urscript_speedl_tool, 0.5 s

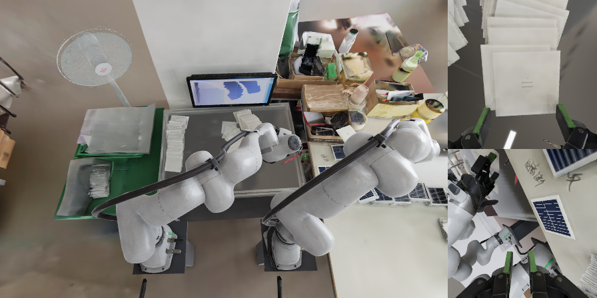R 578 1072 467, -88 47 -3, 44 80 -41, 25. L 245 1235 647, -16 90 40, 86 -7 50, 90. Camera 1246, -1 89 46, 100 1 0

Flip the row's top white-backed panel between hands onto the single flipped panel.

speedl(in_tool([0.000, 0.000, 0.000, 0.00, 0.00, 0.00]), a=5) # right
rq_move(185) # right
speedl(in_tool([-0.001, 0.001, 0.013, 0.01, 0.01, -0.02]), a=5) # left
rq_move(0) # left
